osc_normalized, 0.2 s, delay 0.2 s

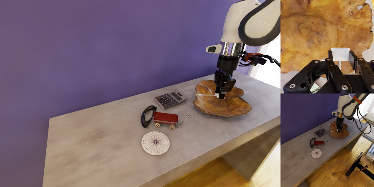R 443 199 95, -10 10 -99, -82 56 13, 37. Camera 146 759 453, 74 -41 -54, -50 -86 -3

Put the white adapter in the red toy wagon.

[0.023, 0.115, -0.003, -0.013, -0.009, -0.007, 1.00]
